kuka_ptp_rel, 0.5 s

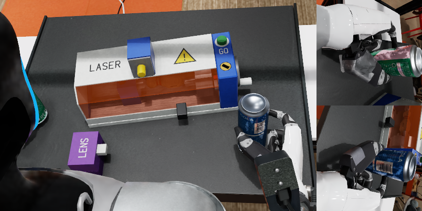R joints 8 -36 18 25 29 -33 -10, 297 -217 81, 71 69 -15, 69 -72 -4, 50, tips 11 70 185, 0 137 184, -11 83 117, -28 85 117, -46 87 119. L joints -6 5 35 15 5 -7 -17, 352 250 97, 82 -56 -13, -55 -83 5, 51, tips 6 -67 187, -4 -137 182, -16 -83 118, -33 -83 117, -51 -87 118. Camera -117 -199 740, 55 19 -81, 11 -98 -16

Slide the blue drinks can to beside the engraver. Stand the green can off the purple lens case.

R: PTP_REL {A1 -2.31, A2 1.92, A3 -1.10, A4 7.15, A5 1.32, A6 -2.62, A7 1.26}
R: GRIP(2.2)
L: PTP_REL {A1 -3.01, A2 1.44, A3 0.68, A4 10.67, A5 0.88, A6 -7.30, A7 2.35}
L: GRIP(4.2)
